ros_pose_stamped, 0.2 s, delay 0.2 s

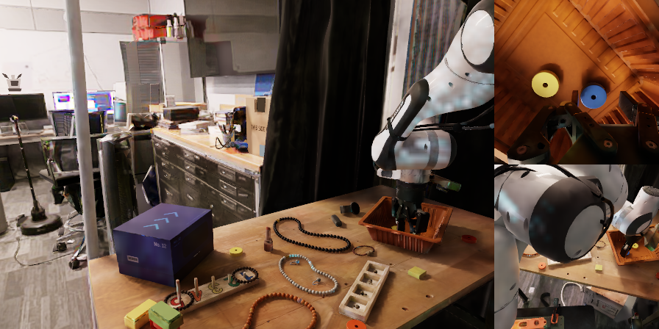R 435 -433 24, -2 -1 -100, -80 60 1, 54. Camera 128 478 466, 70 -67 -25, -69 -72 -3
pose: {position: {x: 0.4353, y: -0.4334, z: 0.0243}, orientation: {x: 0.446, y: -0.895, z: -0.001, w: 0.009}}
gripper: {position: 0.0536}

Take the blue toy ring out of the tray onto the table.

pose: {position: {x: 0.4411, y: -0.4356, z: 0.0170}, orientation: {x: 0.446, y: -0.895, z: 0.000, w: 0.001}}
gripper: {position: 0.0496}
